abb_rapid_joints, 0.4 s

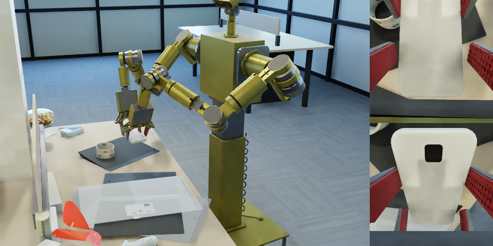R joints -41 103 -136 82 39 -108 -27, 486 -78 132, 1 26 -97, -100 2 -1, 74. L joints -141 -99 145 -76 -54 85 27, 485 -22 135, -2 -50 -86, -100 3 1, 80. Torso joints 173. Base. Camera 1149 1708 872, -44 -83 -34, -88 47 0
T_ROB_R: MoveAbsJ [-41.4,103.1,-136.5,81.8,38.7,-108.4,-26.5], vmax, fine, tool0;
T_ROB_R: g_MoveTo 73.7;
T_ROB_L: MoveAbsJ [-141.5,-99.2,145.1,-76.4,-53.5,85.0,26.8], vmax, fine, tool0;
T_ROB_L: g_MoveTo 80.5;
Set_torso [173.2];
Set_base [0.0,0.0,0.0];

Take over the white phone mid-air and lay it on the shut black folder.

T_ROB_R: MoveAbsJ [-41.0,100.2,-138.5,83.1,41.3,-107.0,-27.6], vmax, fine, tool0;
T_ROB_R: g_MoveTo 59.2;
T_ROB_L: MoveAbsJ [-143.0,-96.5,143.3,-81.0,-54.9,88.1,23.6], vmax, fine, tool0;
T_ROB_L: g_MoveTo 82.6;
